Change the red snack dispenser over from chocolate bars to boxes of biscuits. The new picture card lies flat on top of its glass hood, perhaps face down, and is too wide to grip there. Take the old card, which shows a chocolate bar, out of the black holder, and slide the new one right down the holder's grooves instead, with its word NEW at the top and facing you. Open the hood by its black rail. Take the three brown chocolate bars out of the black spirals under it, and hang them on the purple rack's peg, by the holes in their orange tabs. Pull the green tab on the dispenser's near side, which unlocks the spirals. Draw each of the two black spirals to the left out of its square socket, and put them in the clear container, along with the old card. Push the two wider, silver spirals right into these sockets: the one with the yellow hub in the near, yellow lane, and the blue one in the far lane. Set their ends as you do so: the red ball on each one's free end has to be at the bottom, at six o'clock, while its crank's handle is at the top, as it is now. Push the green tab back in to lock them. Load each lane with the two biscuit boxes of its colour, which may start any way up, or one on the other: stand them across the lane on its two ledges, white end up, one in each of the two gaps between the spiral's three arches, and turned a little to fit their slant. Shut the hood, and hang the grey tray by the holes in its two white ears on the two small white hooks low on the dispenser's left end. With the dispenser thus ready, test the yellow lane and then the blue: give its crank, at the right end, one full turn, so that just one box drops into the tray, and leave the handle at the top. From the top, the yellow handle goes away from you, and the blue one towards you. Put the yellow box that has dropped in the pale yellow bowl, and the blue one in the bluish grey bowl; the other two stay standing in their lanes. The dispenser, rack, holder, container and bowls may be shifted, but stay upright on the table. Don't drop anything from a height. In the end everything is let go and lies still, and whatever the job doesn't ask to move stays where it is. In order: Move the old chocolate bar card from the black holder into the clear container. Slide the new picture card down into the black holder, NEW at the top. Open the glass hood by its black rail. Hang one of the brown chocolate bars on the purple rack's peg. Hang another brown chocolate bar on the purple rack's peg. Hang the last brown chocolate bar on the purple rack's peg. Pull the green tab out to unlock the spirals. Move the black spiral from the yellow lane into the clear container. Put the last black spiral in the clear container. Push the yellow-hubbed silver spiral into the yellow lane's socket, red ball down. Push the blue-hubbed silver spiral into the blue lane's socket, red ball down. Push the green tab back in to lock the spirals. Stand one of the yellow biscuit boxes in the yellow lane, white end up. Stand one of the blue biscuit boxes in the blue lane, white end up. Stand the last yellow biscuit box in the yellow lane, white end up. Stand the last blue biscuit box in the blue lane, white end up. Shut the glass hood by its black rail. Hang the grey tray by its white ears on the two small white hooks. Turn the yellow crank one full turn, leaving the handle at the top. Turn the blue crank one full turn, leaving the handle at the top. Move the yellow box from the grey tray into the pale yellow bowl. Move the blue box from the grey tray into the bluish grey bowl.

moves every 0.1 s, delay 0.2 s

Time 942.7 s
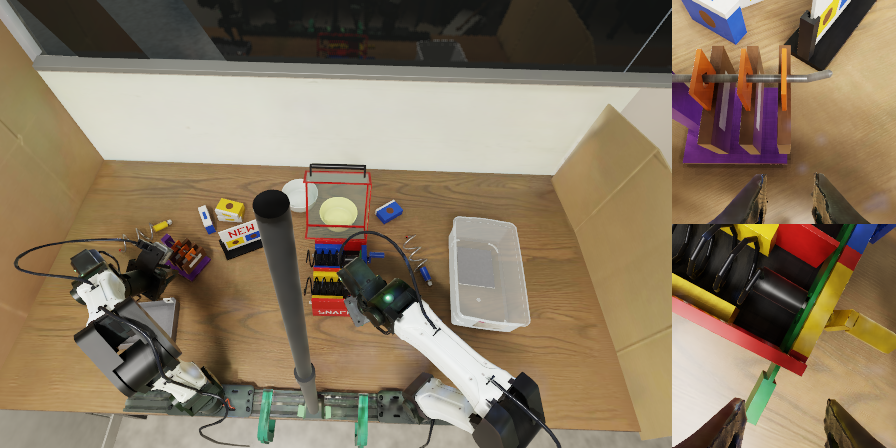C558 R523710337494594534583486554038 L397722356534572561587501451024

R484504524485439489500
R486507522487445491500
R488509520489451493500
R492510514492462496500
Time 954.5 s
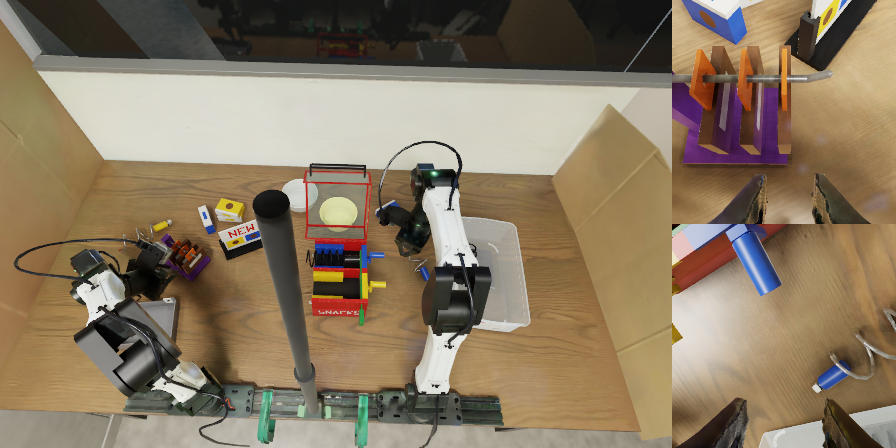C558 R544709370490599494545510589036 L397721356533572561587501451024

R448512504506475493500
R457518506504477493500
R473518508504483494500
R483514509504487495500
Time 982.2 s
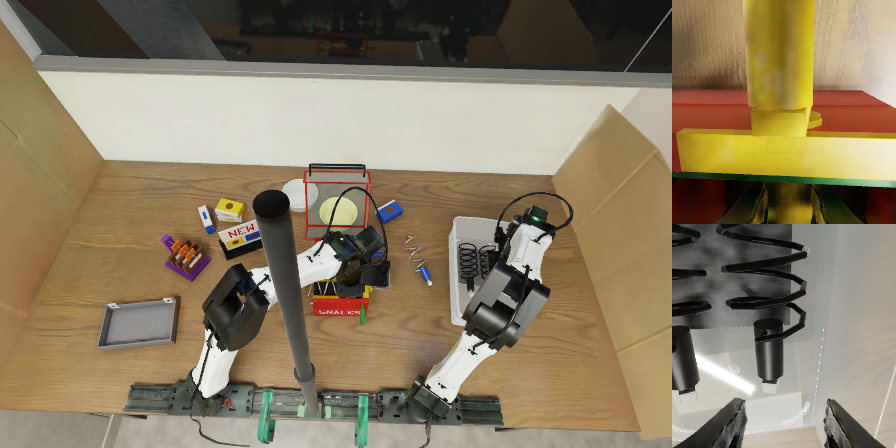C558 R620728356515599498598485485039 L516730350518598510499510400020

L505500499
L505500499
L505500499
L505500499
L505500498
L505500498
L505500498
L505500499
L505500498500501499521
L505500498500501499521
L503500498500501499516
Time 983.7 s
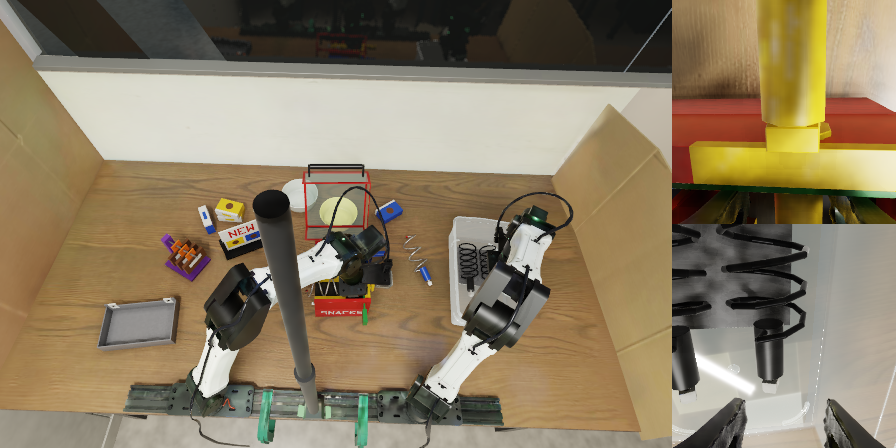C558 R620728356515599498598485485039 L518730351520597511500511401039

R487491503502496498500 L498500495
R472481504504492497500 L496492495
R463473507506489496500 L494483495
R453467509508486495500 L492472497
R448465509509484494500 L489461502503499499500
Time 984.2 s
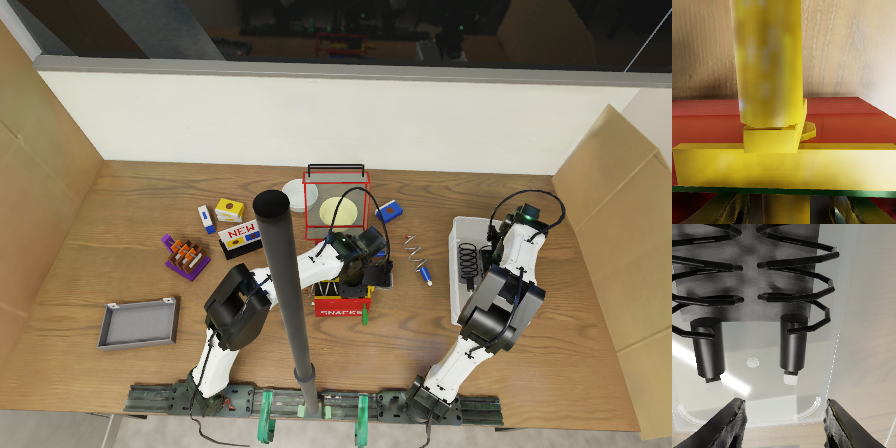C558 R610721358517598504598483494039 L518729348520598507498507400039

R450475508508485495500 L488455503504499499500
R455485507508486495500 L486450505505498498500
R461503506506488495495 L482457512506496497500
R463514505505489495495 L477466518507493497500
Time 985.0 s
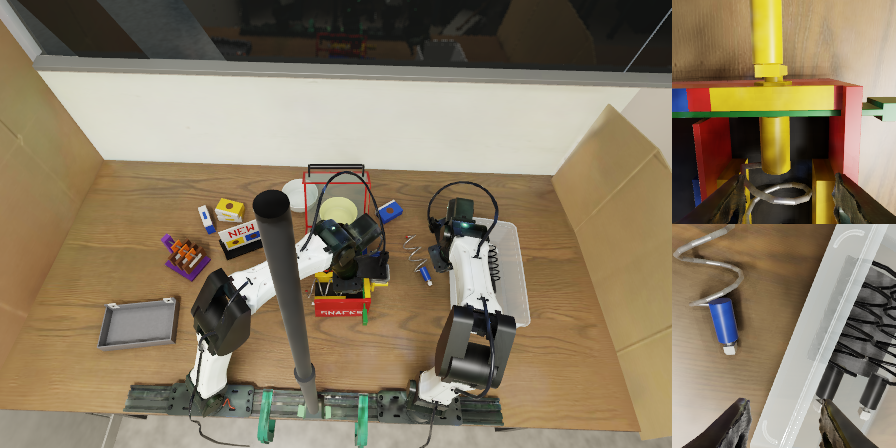C558 R579719365521594528593472523035 L511714350523597507505506400046

R485540499501498496500 L415486537503477500510
R492535500500499497500 L414487536503478500507
R500530503 L415489533503479500509
R504531502497502498500 L414491531503480501506
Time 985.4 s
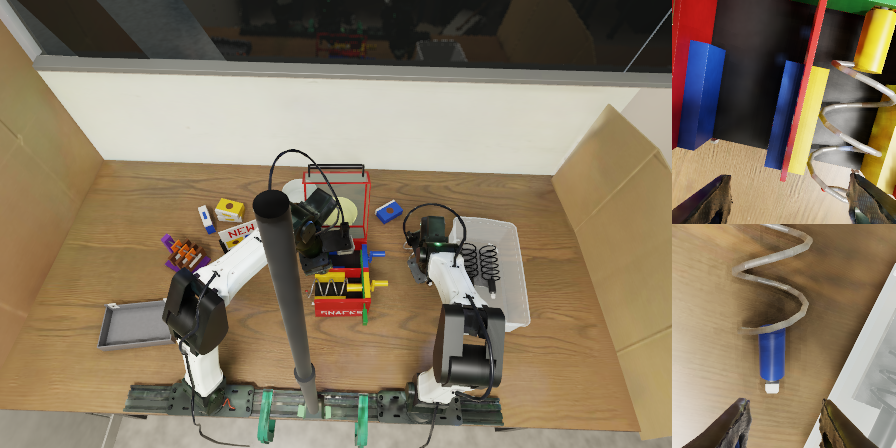C558 R571731367521591535590468528035 L488711362524596512530505405059

R505524500497502498500 L414493529502481501509
R505516499497502499500 L414494528502482501507
R504510498497502499500 L415496528502482501509
R504509499498502499500 L417496530502482501507
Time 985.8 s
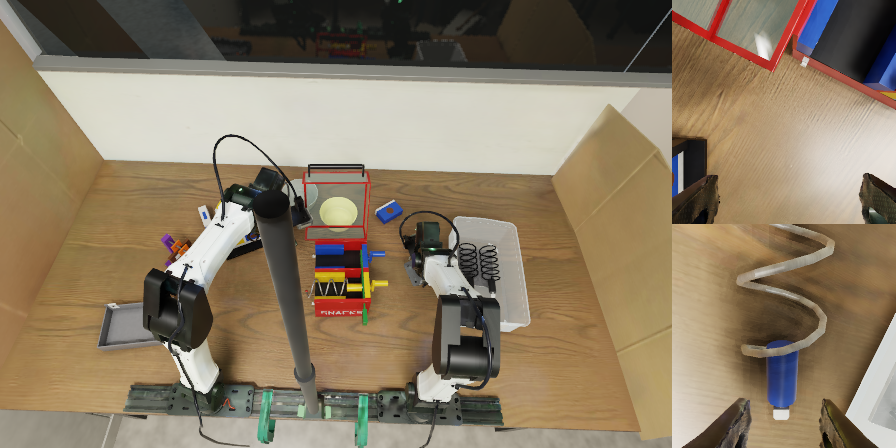C558 R571736368522591535590468528035 L464709374524595518552503415071

R504509500498502499500 L418500534502480501510
R504509499498502499500 L419506535501479501508
R504508499498502499500 L422513537501477500512
R503504500 L425516540501475500508
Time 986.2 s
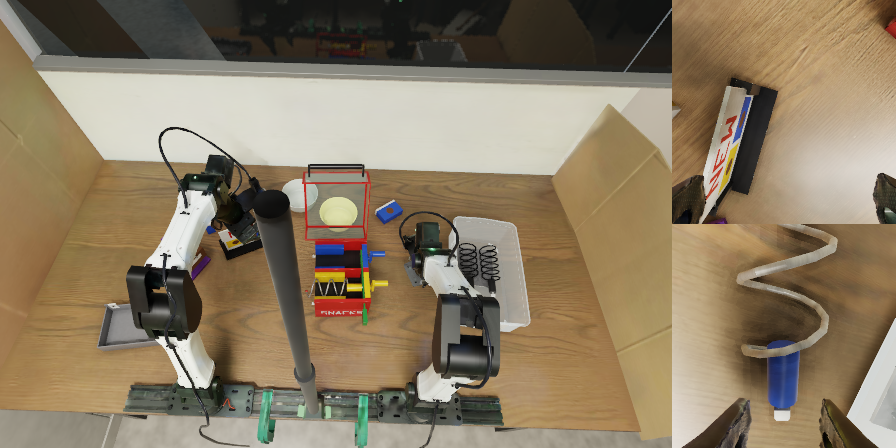C558 R572738367522592533590468529035 L438709387523594526572501431086

R502502500 L437521538501474500500
L447525536500473500500
L462528532500474499500
L470529530500474500500
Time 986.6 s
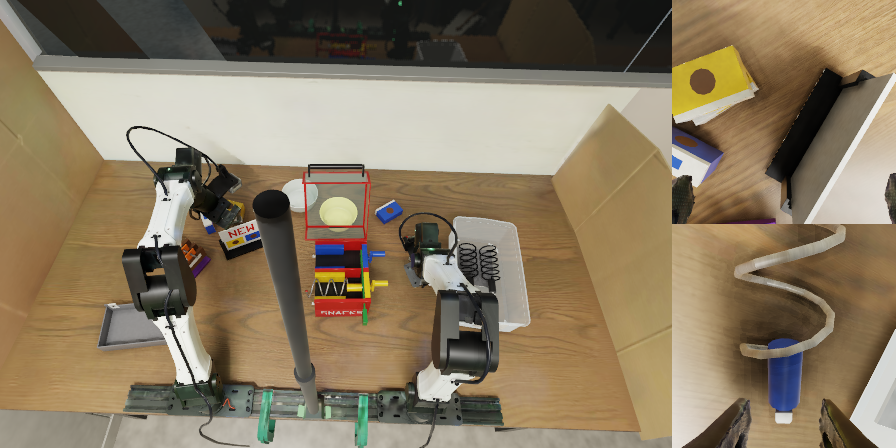C558 R572738367523592533590467528035 L424717401520592533586499449092

L476526521499476501500
L479522516498479502500
L479513508498484503500
L481507502498489504500
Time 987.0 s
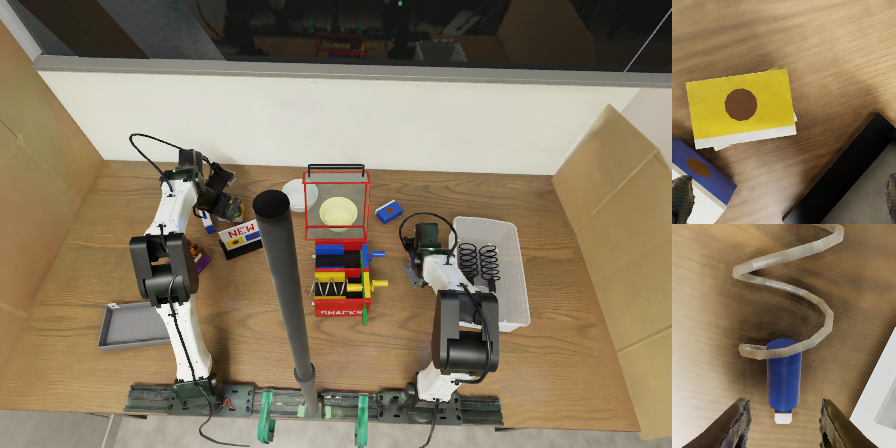C558 R572739367523592532590467528035 L422725408518591537593496464092

L481503500499492506500
L480501500499494506500
L480502499499495506500
L480502499499495506500
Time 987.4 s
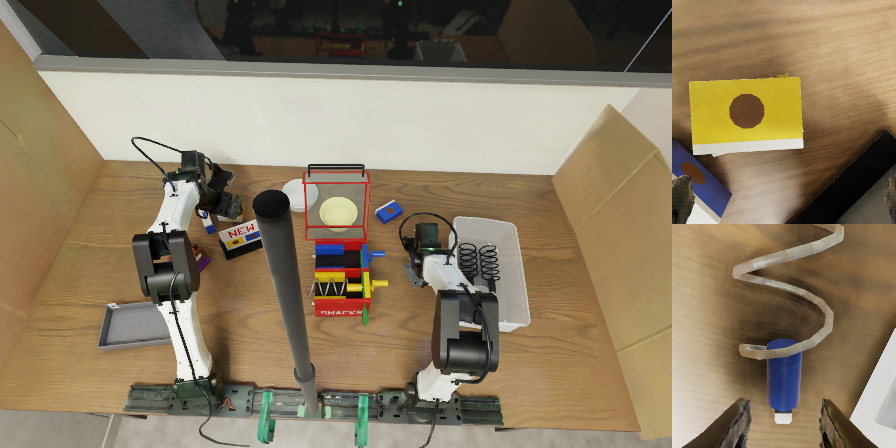C558 R572739367523592532590467528035 L422726409518591537595494469092

L483502499499496506500
L487501499499497505500
L490501499499498503500
L493500500
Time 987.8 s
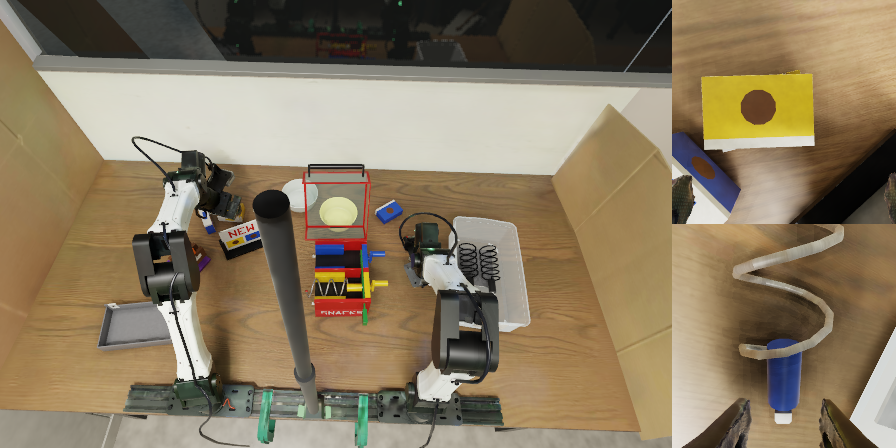C558 R572739367523592532590467528035 L420727409513592537596498471092

L496500500
hold
hold
hold
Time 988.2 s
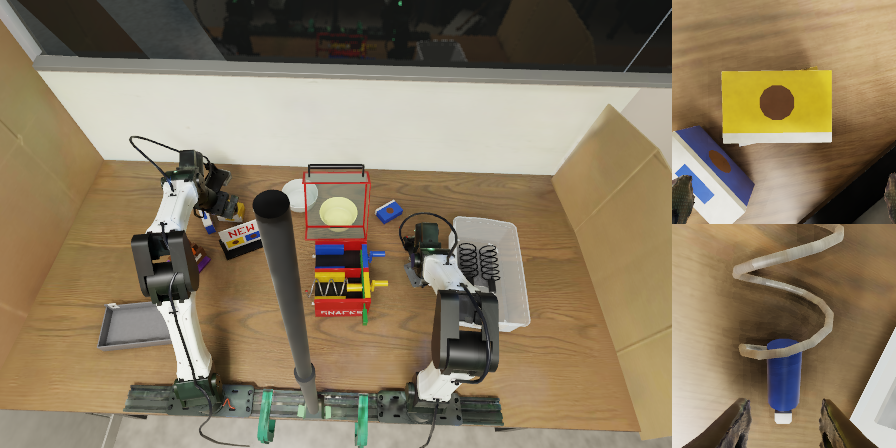C558 R572739367523592532590467528035 L418726409511592537596500472092

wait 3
R501505502
R502510503
R503513502
R503514499498500501500
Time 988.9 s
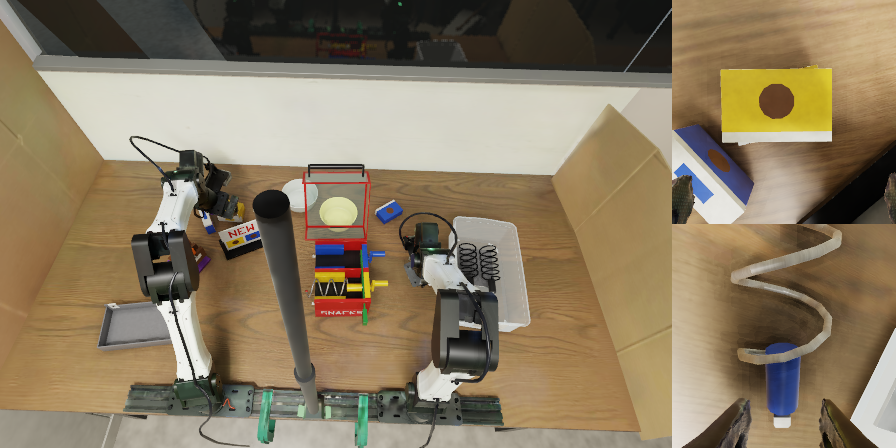C558 R572739369523591534590467527035 L418727409511593536596500472092

R503513498497499501500
R501511496497499501500
R500510497
R500509499
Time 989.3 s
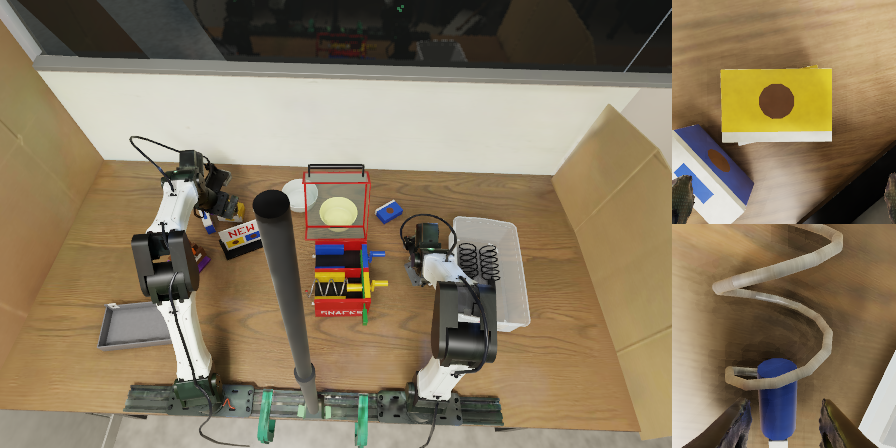C558 R574743370524592532591467526035 L418727409511593536596500472092

R500511498
R500511497498498501500
R500508496498498501500
R499506495498498501500
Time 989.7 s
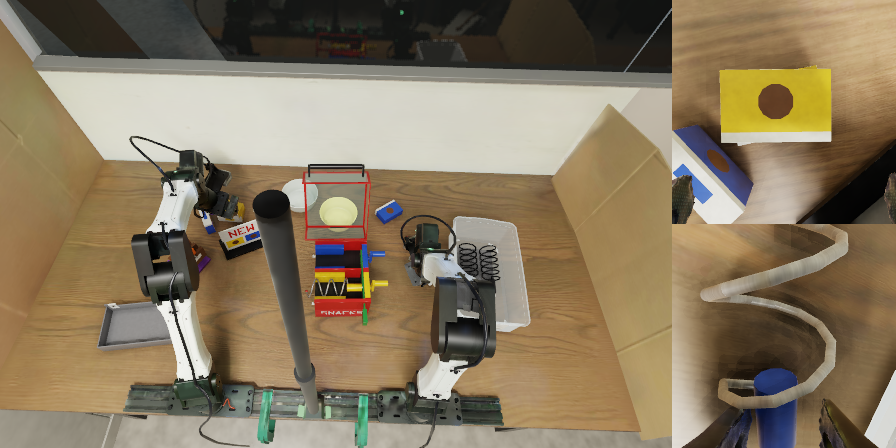C558 R574745371524591533591467526035 L418727409511592536596499472092

R499504495498498501500
R498504495498498501500
R498504496498498501500
R498504496498498501500
R499504496
R499503497
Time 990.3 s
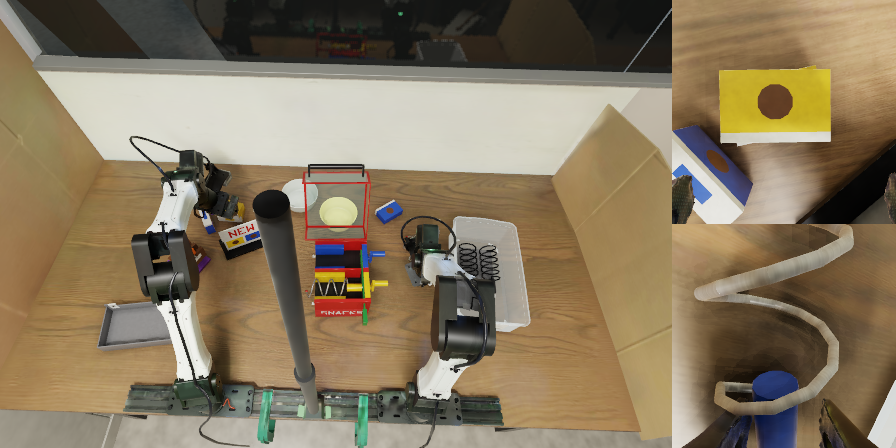C558 R574745370524592533591467526035 L418727409511592536596499472092

R499502498
hold
hold
hold
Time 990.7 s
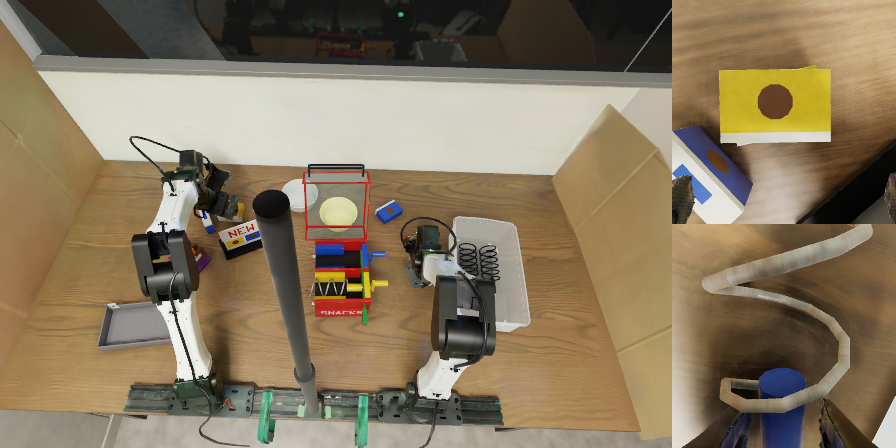C558 R574746370523592532591468528035 L418727409511592536596499472092

R500500499500500500465
R500500499500500500465
R500500499500500500480
R500500499500500500480
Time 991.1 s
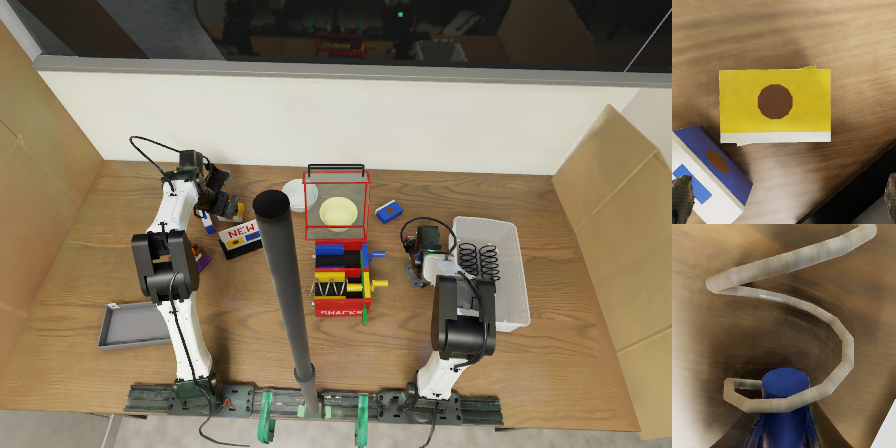C558 R574746370522592532591468528020 L418727409511592536596499472092

R500500499500500500480
R500490499
R500480499
R499466501500499500490
R498453508503498500490
R492437516506495499490
R486425520508492499490
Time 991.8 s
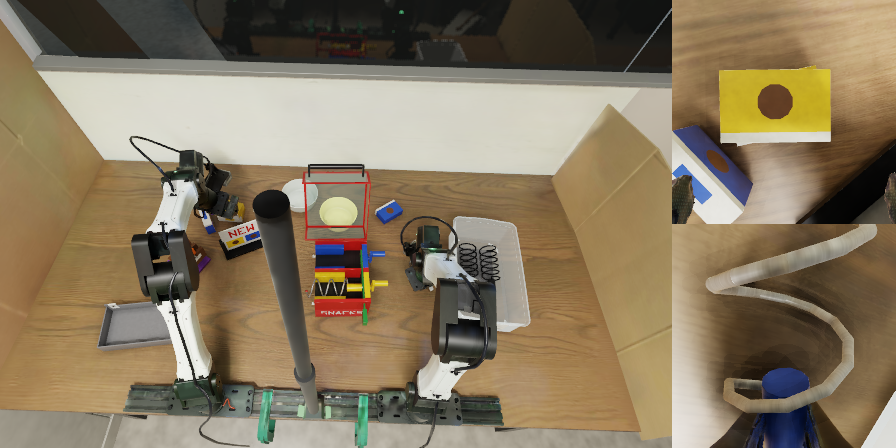C558 R573744364521595522591472531020 L418727409511592536596499472092

R480418518508489500490
R474416514507486500490
R471418508506484500490
R468420505506482501490
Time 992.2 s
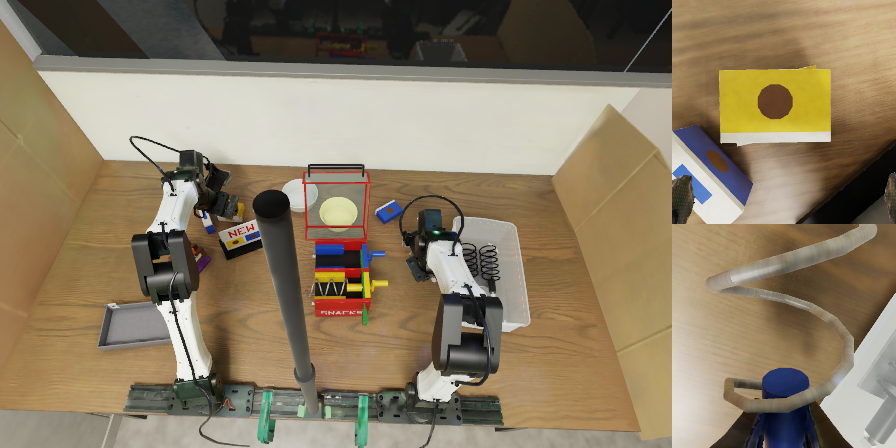C558 R568721364519596520587474542020 L418727409511592536596499472092

R464425498505480501490
R461428493504478501490
R457438487503476502490
R455446484502475502490
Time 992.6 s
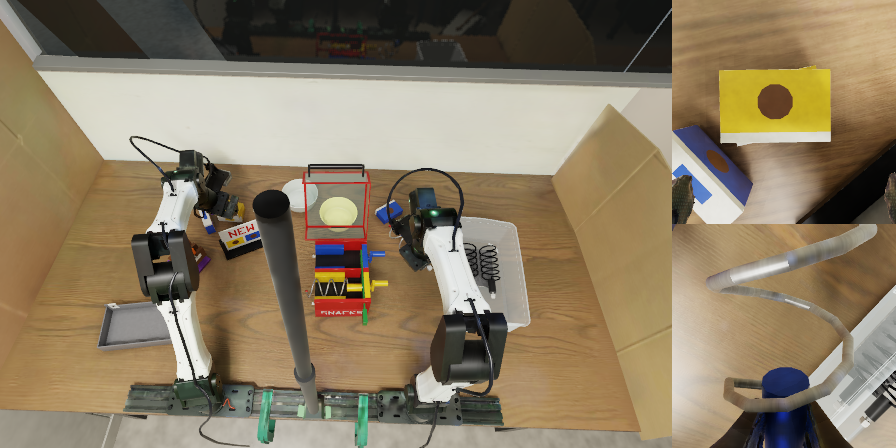C558 R556702361514597518576477561020 L418727409511592536596499472092

R453462482500474503490
R452473483500474503490
R452489488499474503490
R452499492497473503490
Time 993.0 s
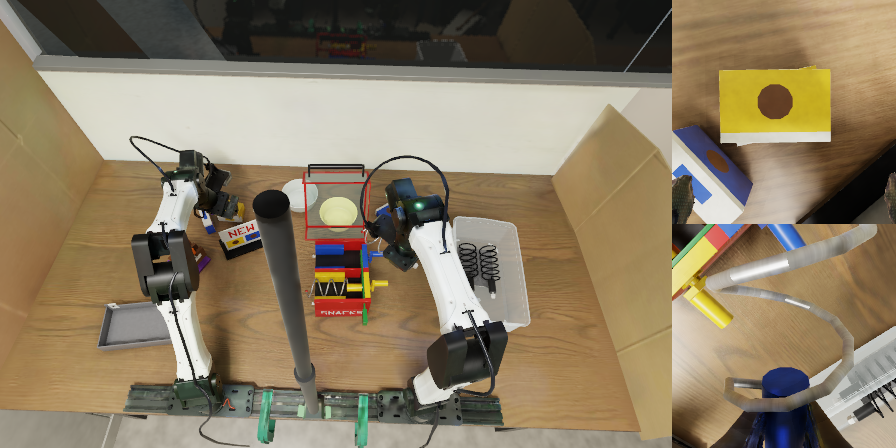C558 R543694355509598516560482578020 L418727409511592536596499472092

R452511503496474503490
R452520512494474502490
R454525525495475502490
R454525535496475503490
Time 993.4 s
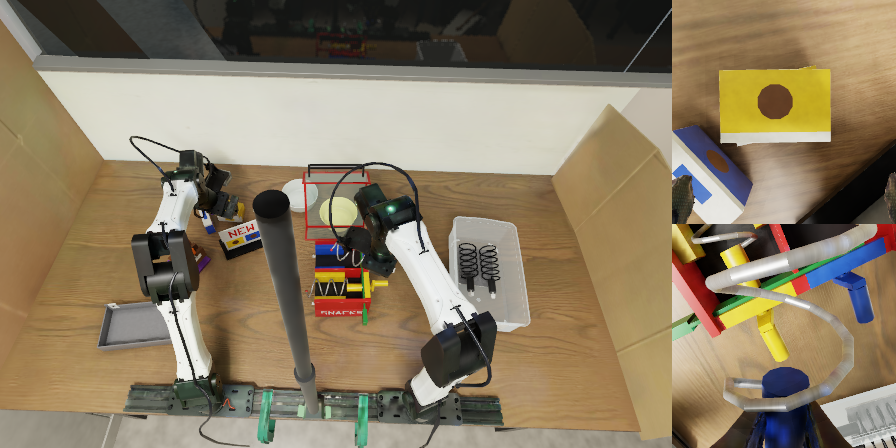C558 R528700353505600508536490593020 L418727409511592536596499472092

R459522541497477503490
R463519544498479504490
R470514537500483504490
R476511529501487504490
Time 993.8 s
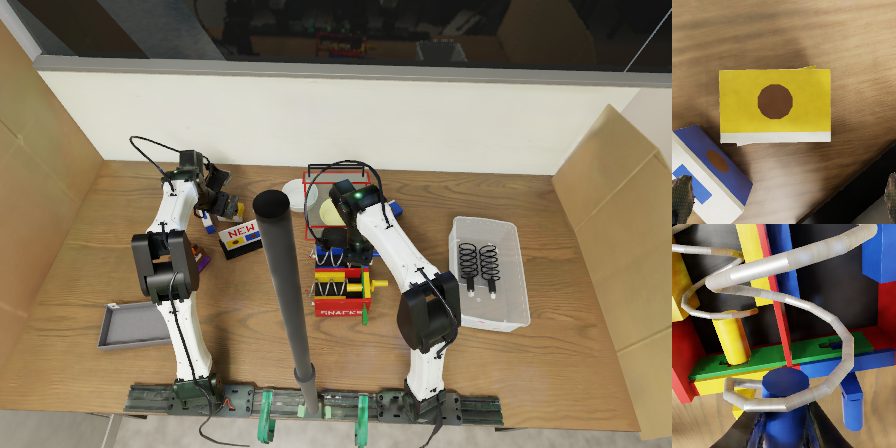C558 R516712366504600500515499599020 L418727409511592536596499472092

R484510518502491504490
R488510512503494504490
R491505506503497503490
R495503501
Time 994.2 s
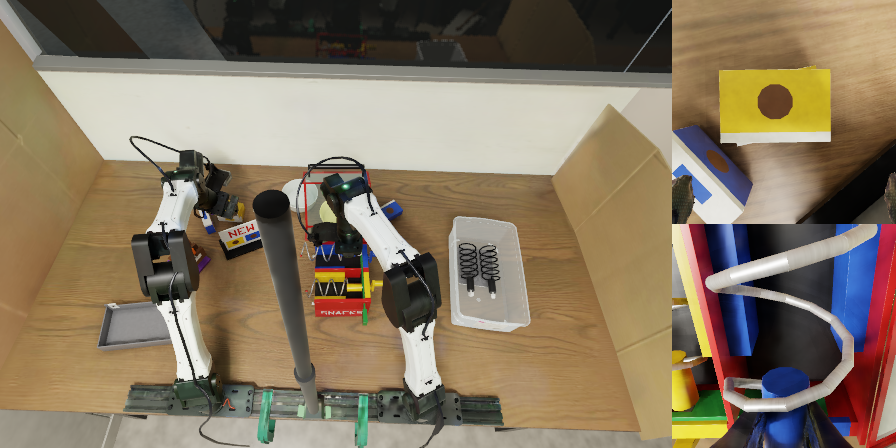C558 R511717373501600501505499600020 L418727409511592536596499472092

R495499501
R495498501
R495498501
R495498501
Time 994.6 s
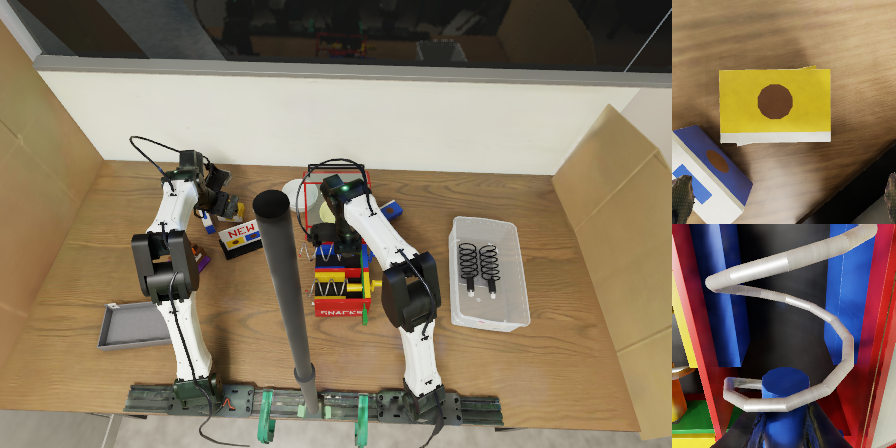C558 R511719373501600500505500600020 L418727409511592536596499472092

R495497501
R496497500
R496497500
R497497501
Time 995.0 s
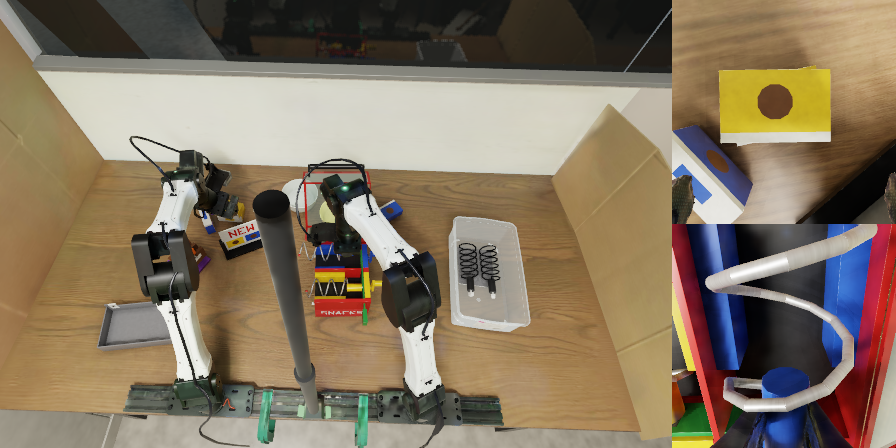C558 R511719373501600501504499600020 L418727409511592536596499472092

R498497501
R499498502
R500498502
R500498501
R500498501
R500498501
R500498501
R500498501
R500498501
R500498501
R498504501500498501490
R497510500500497501490
R498517499
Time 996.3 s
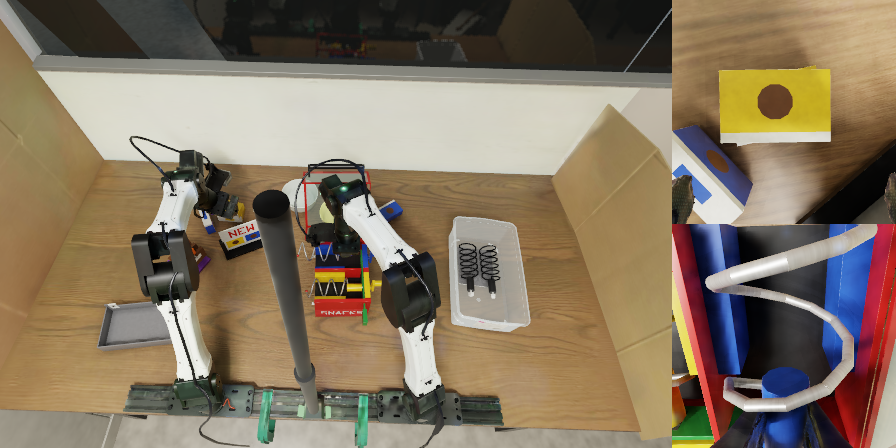C558 R510719373500600501504499600020 L418727409511592536596499472092

R501523494497498499490
R503523491496499499490
R503518491496499499490
R503515492497500499490
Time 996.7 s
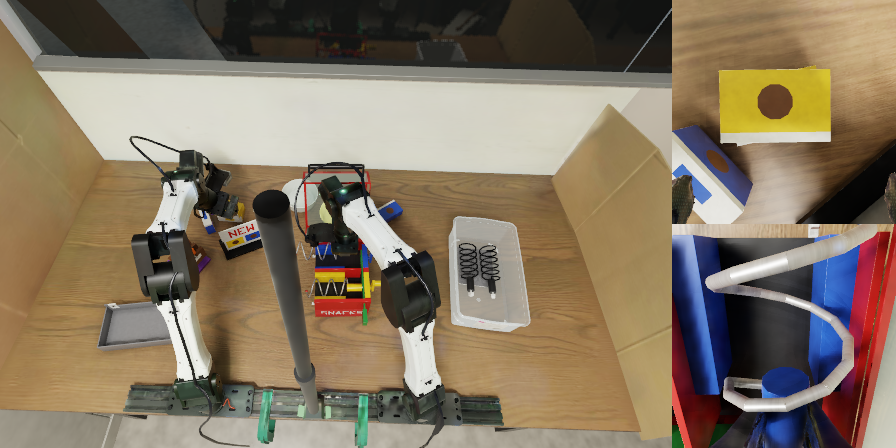C558 R509723375498600503501497600020 L418727409511592536596499472092

R505515495
R506515495498501498490
R509511497
R512508497
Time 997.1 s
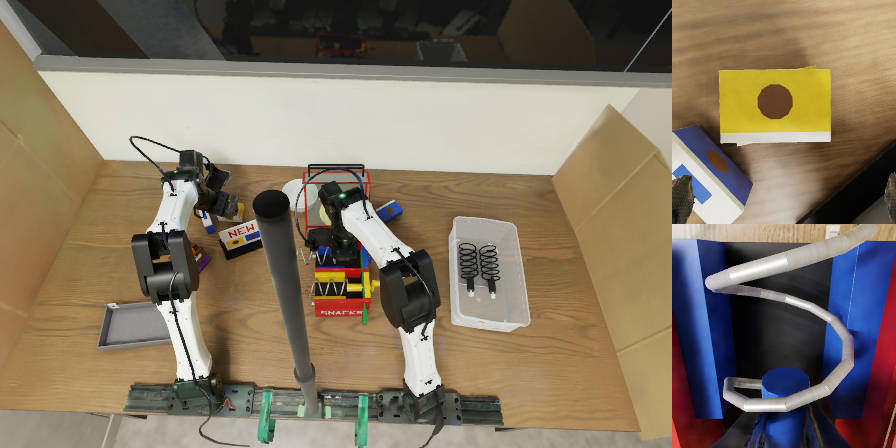C558 R508726374497600502500498600020 L418727409511592536596499472092

R513507497
R512505497
R511503497
R510502497
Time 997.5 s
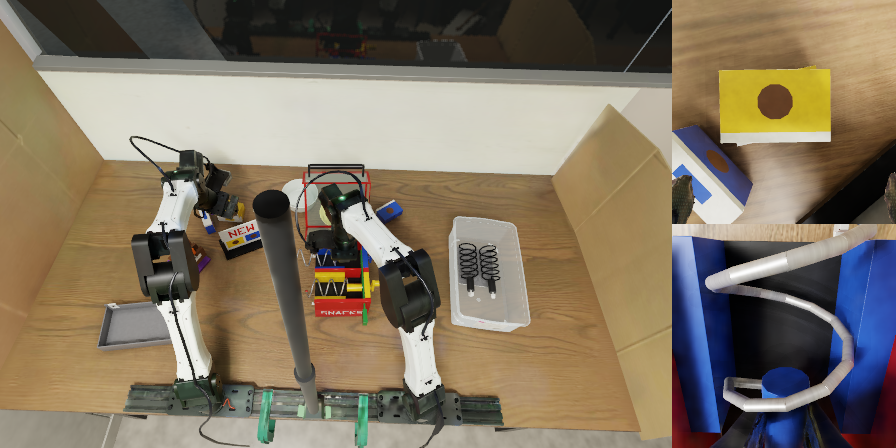C558 R509728373497600501500499600020 L418727409511592536596499472092

R510502497
R510502497
R508501498
R505499500
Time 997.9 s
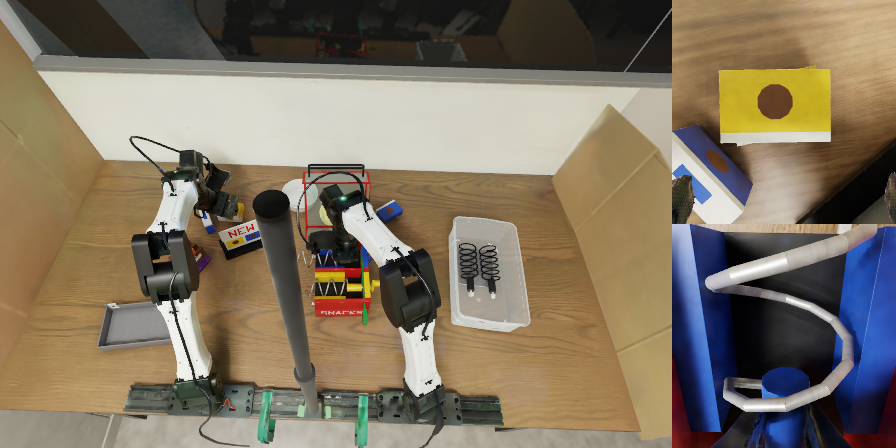C558 R510729373498600500501500600020 L418727409511592536596499472092

R503498500
R502499500
hold
hold
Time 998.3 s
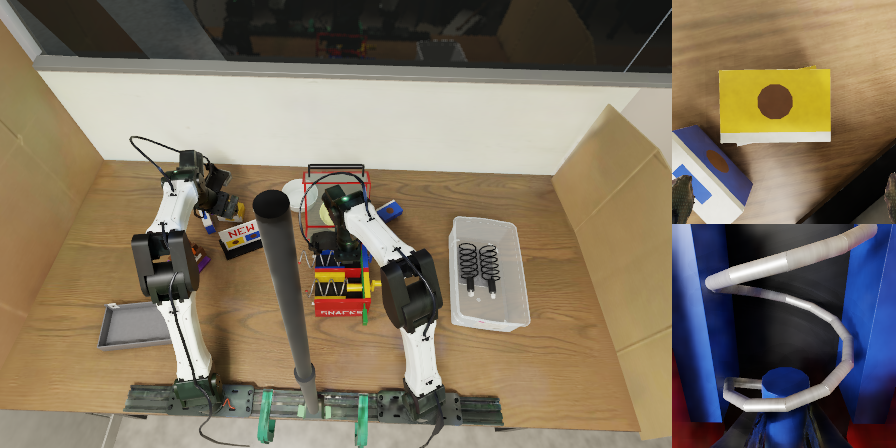C558 R511728373498600501501499600020 L418727409511592536596499472092

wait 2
R502500500
R504500500
R506500501501500499490
R506499501
R507499501
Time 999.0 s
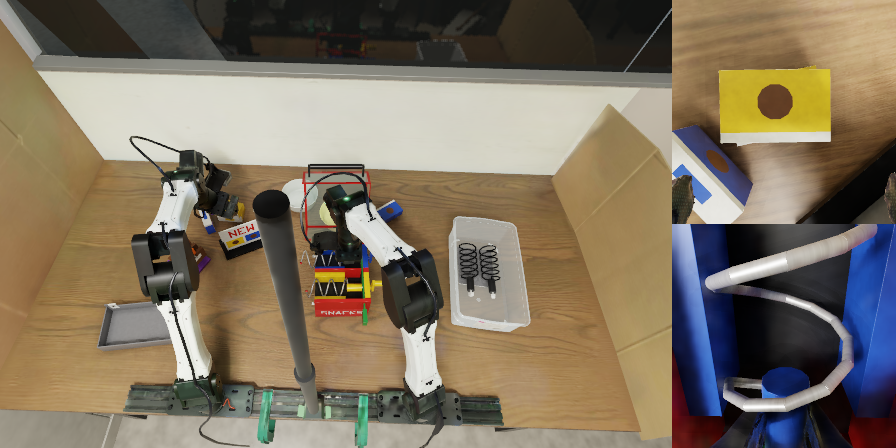C558 R512729373499600500501500600020 L418727409511592536596499472092

R508500501
R508500501
R508500501
R508501500
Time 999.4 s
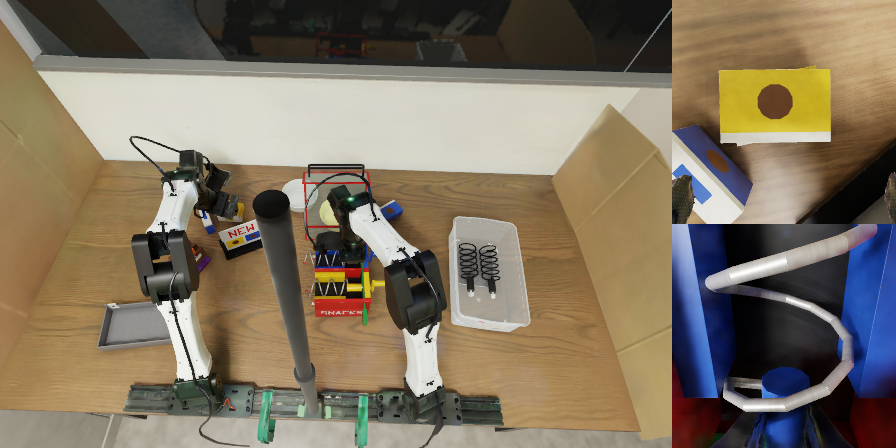C558 R515729373499600501501499600020 L418727409511592536596499472092

R508501500
R505501500
R505501500
R504501500
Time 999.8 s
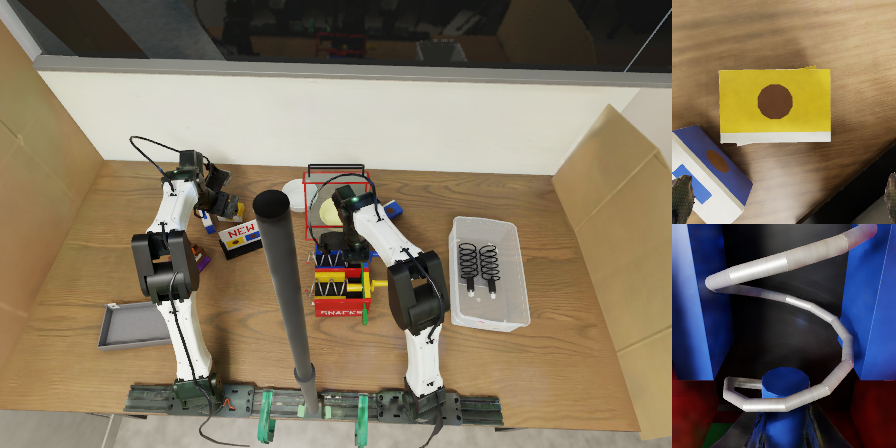C558 R516729373499600502501498600020 L418727409511592536596499472092

R504501500
R504501500
R504501500
R504501500
R504501501
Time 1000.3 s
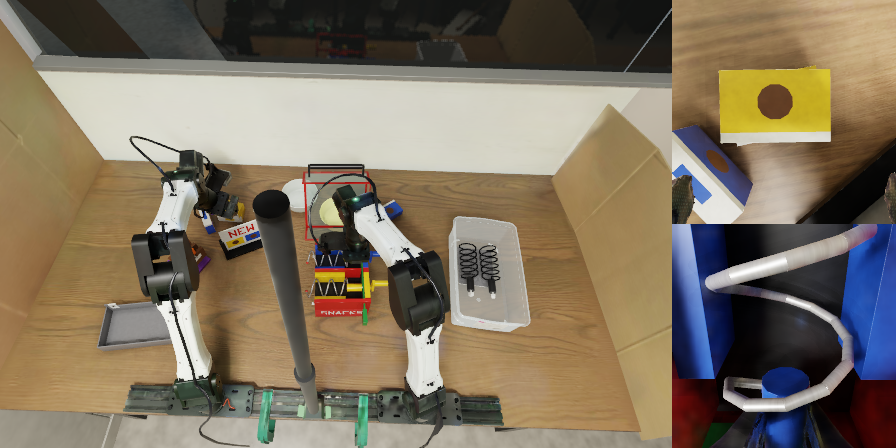C558 R516729373498600502500498600020 L418727409511592536596499472092

R504501501
R504501501
R503501501
R503501501
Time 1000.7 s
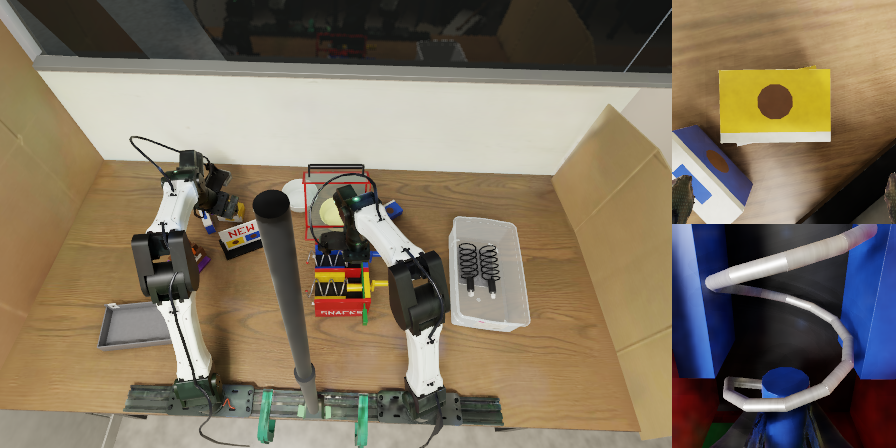C558 R516728373497600501500499600020 L418727409511592536596499472092

R503501501
R503501501
R503501501
R503501501
R503501501500500499520
R503501501500500499520
R502500501500500499516
R498500499
R498500500
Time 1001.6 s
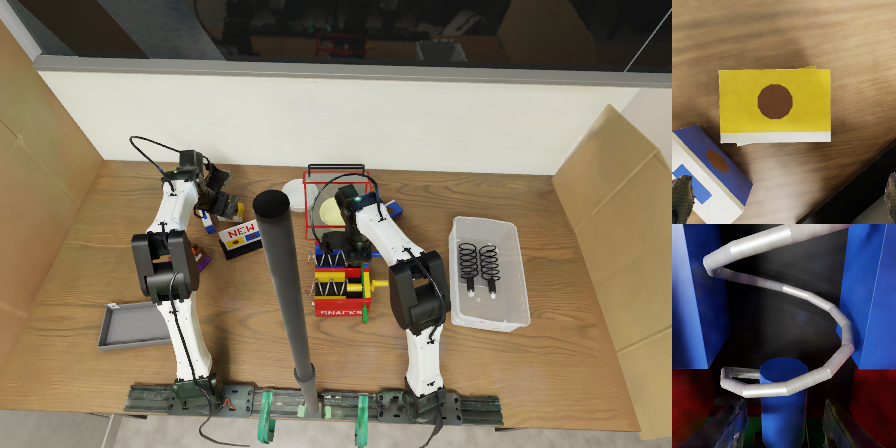C558 R518729373498600502501498600038 L418727409511592536596499472092

R498500500
R498491500
R498482499
R498471500
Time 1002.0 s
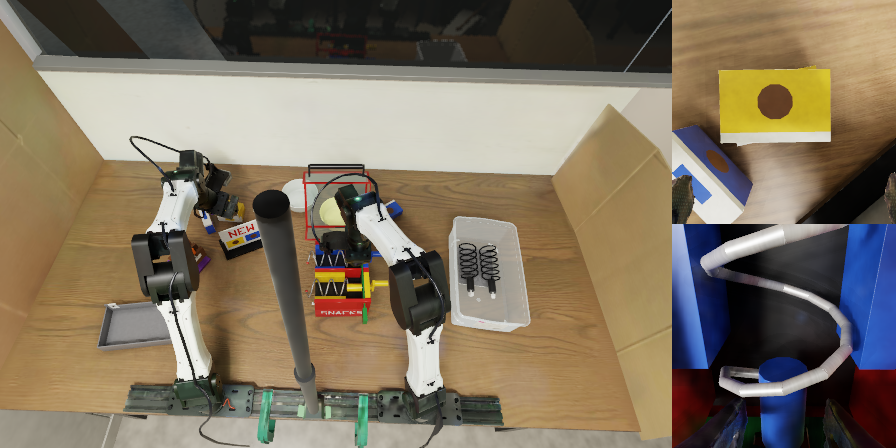C558 R518728373499600501501499600039 L418727409511592536596499472092

R496464503
R493461505503501504500
R489462504504501506500
R486473497504504508500
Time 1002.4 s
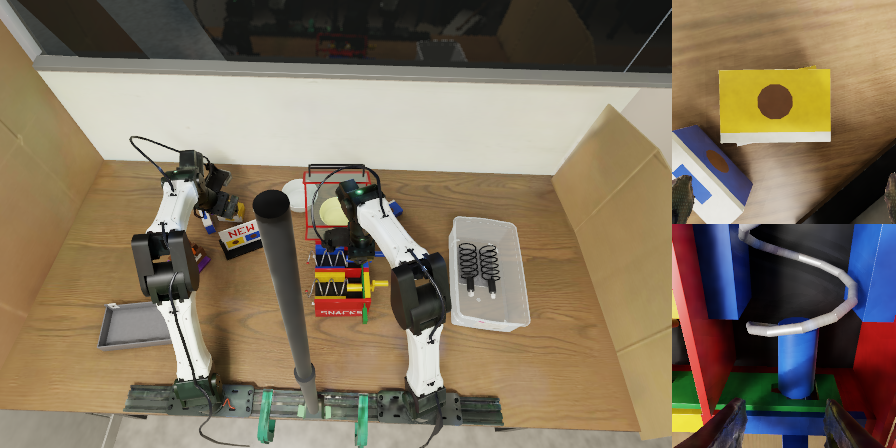C558 R521720372504600500501500600039 L418727409511592536596499472092

R485481491505508510500
R486487482506514512500
R487492475505518513500
R486494470504521514500
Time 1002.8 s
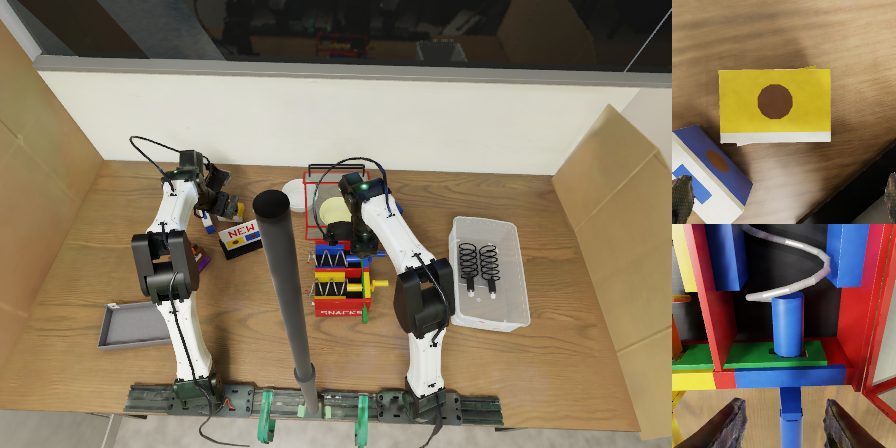C558 R522714371502600506508494600039 L418727409511592536596499472092

R485495469504523515500
R484494466505526517500
R483494464505527518500
R483493460505529519505
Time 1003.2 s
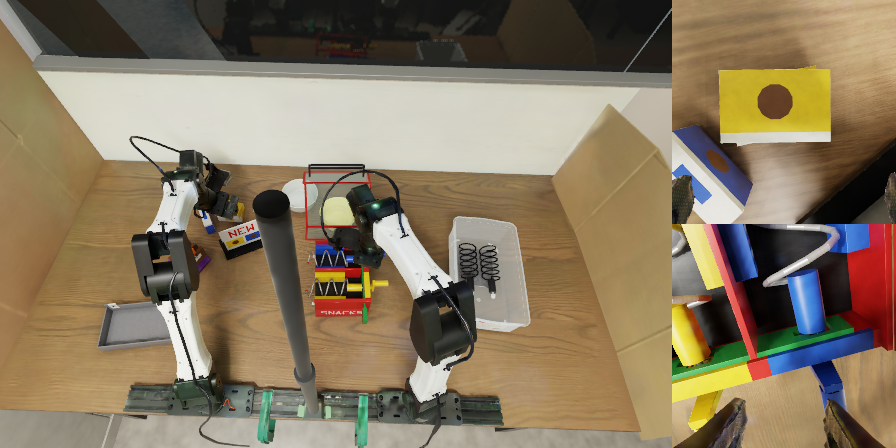C558 R526713364499599516531485594039 L418727409511592536596499472092

R484494459505531519505
R485495457506534520500
R487496456507536520500
R490498454508540521500
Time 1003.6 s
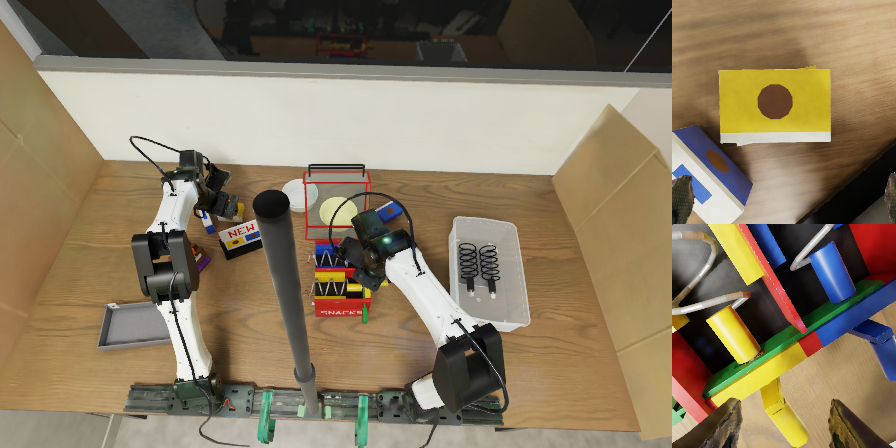C558 R526710351492595529560481578043 L418727409511592536596499472092

R493500454509543521500
R496505456509544521500
R498508459509545521500
R499511466508542519500
